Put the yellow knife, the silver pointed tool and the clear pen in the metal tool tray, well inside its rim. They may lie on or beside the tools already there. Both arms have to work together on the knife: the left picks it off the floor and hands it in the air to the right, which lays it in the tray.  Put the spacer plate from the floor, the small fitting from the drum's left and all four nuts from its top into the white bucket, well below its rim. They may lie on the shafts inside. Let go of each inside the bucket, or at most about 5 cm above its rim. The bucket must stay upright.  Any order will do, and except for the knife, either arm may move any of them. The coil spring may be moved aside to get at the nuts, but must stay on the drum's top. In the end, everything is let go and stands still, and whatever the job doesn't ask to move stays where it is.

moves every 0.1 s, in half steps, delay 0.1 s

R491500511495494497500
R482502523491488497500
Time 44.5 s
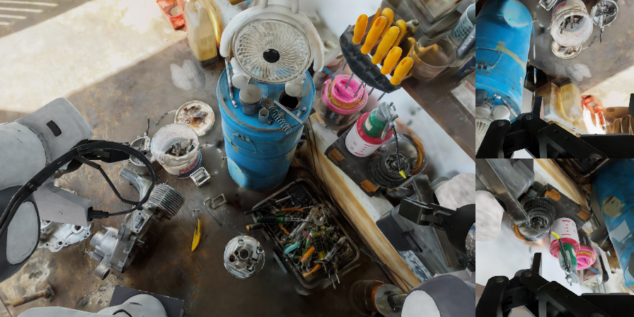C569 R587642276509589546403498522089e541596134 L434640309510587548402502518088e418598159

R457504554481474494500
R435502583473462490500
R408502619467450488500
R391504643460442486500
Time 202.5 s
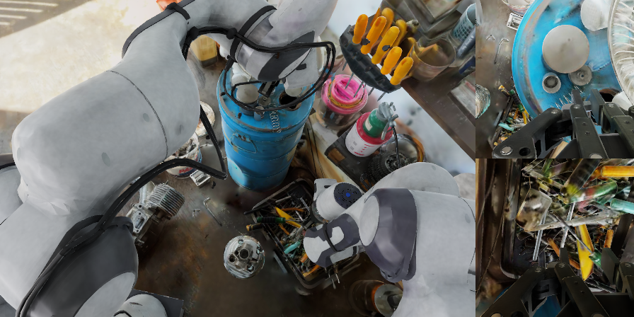C569 R562771295497600504427500432040e568605258 L515664357489598513550494587014e448581255

L314520479486468484490
L334556487488468483490
L349580495490466482490
L372606500492468484490
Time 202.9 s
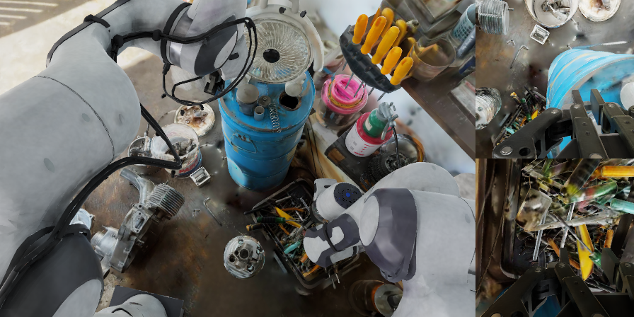C569 R562771295497600504427500432040e568605258 L484669359492600505533498594014e440577249

L390620505495468485490
L411634510497470484490
L423646517498470486490
L434656522498470486490
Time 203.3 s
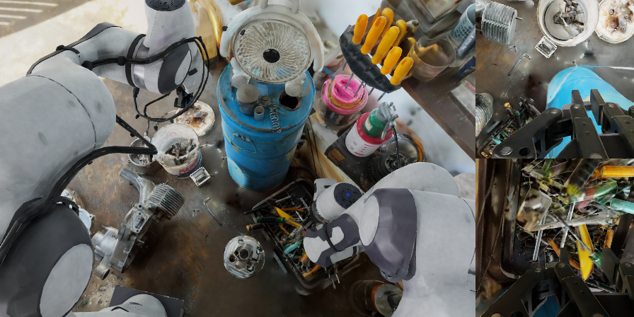C569 R562771295497600504427500432040e568605258 L461692362496600502515499599014e435579255

L439660524498472488490
L442662528499474490490
L444664529499474490490
L444664529497476492490
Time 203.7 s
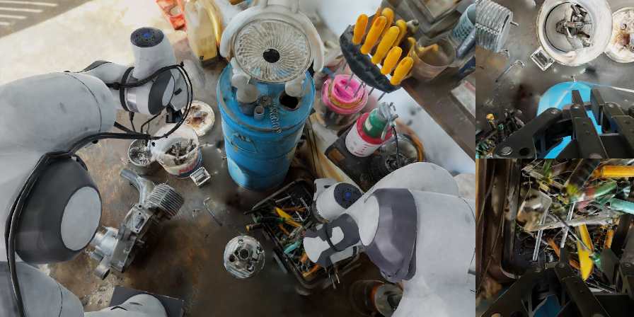C569 R562771295497600504427500432039e568605258 L451716364500600501504499600014e433586266

L445664531498478494490
L451666535501480496490
L454668538501482496490
L461664536501484497490
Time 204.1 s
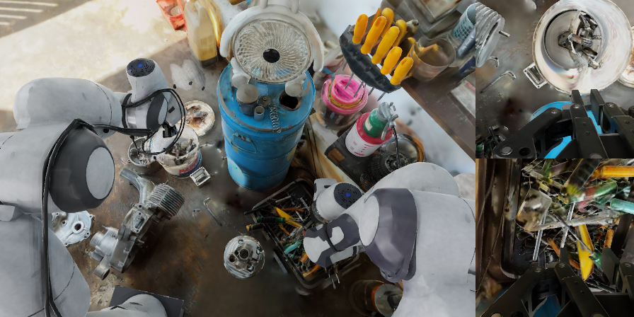C569 R562771295497600504427500432039e568605258 L441743366502600500494500600014e429599280

L467660534501486497490
L478642530501490497490
L489628529501492497490
L496602527
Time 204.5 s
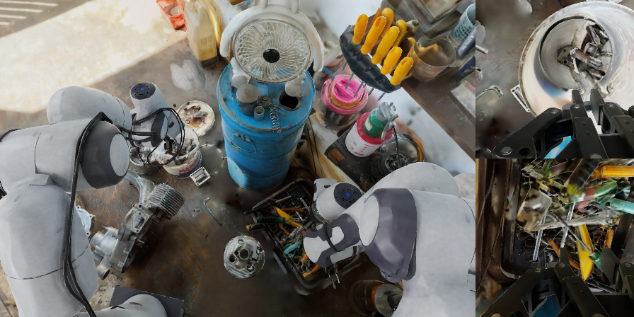C569 R562771295497600504427500432039e568605258 L436772367504600499487501599014e427619292

L498582526
L497556524
L497536524
L497514522
